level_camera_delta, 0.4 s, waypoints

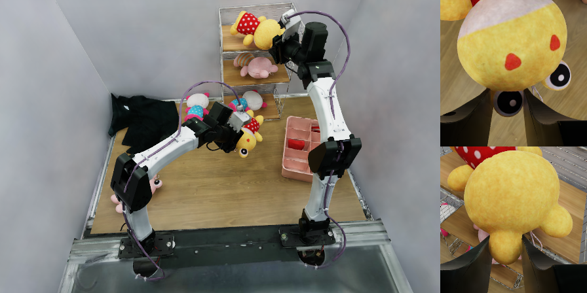R 185 491 766, -48 11 87, 84 -25 49, 31. L 25 747 519, 53 74 41, 60 1 -80, 31. Camera 935, -2 83 56, 100 3 0

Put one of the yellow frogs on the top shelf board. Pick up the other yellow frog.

R502504516504508501528 L500500500500500500469
